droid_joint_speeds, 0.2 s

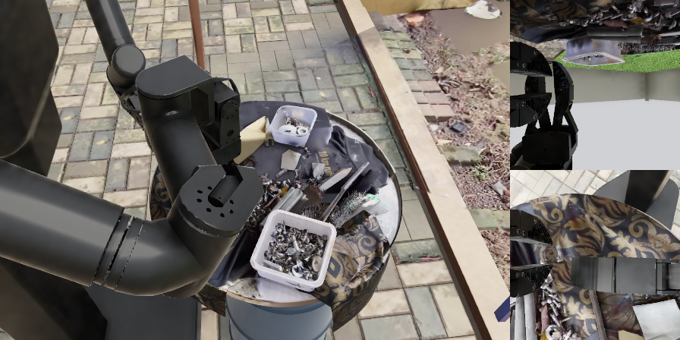R joints -70 -12 101 -118 26 73 90, 285 36 105, -4 -6 -100, 81 58 -7, 26. L joints 2 72 -64 -117 120 -8 -42, 260 104 133, 57 -82 0, 0 0 100, 21. Camera 327 -510 824, 4 64 -77, 100 -6 0

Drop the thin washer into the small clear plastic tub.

[-0.22, -0.04, -0.05, -0.04, -0.26, 0.00, -0.04, 0.80, -0.08, -0.15, 0.02, 0.00, -0.02, 0.02, 0.19, 0.79]
